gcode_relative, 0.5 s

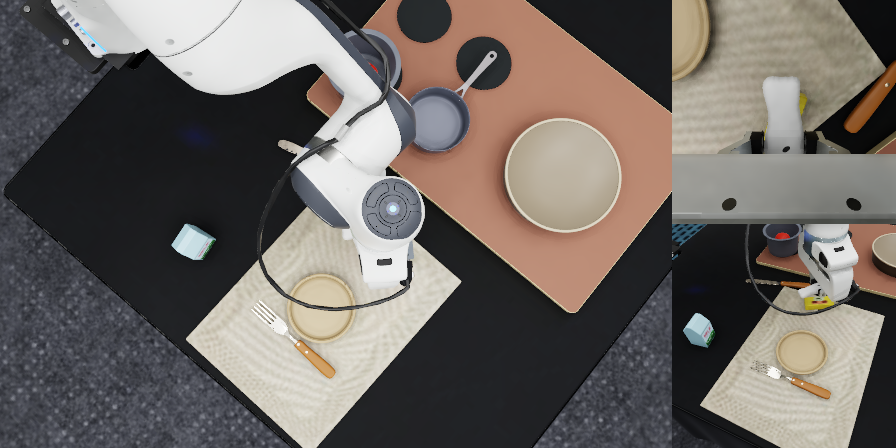R 630 -14 76, 0 0 -100, -70 71 0, 33. Camera 625 -98 880, -6 6 -100, 77 64 -1

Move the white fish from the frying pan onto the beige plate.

G91 G1 X11.3 Y-71.4 Z-5.8 A0.0 B0.0 C-0.5 S0.0
